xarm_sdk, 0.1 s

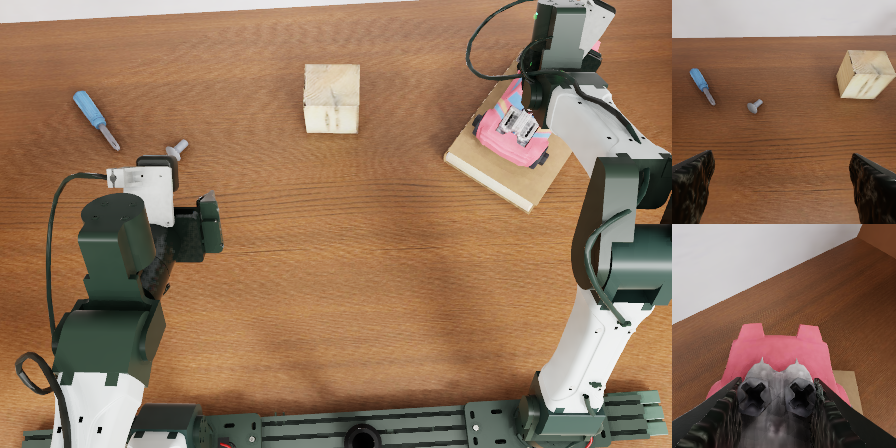R 552 -356 134, 65 -50 -57, -61 -79 0, 47. L 296 229 222, 82 -4 -58, -5 -100 0, 93. Camera 16 28 886, 33 -1 -94, -5 -100 -1
right.set_servo_cartesian([551.6, -356.0, 133.9, 179.8, -55.4, -37.4])
right.set_gripper_position(427)
left.set_servo_cartesian([295.8, 229.2, 222.1, -180.0, -54.9, -2.9])
left.set_gripper_position(843)

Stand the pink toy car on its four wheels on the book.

right.set_servo_cartesian([543.2, -361.2, 139.1, 180.8, -56.4, -39.2])
right.set_gripper_position(275)
left.set_servo_cartesian([295.8, 229.2, 221.9, -180.0, -54.9, -2.9])
left.set_gripper_position(848)
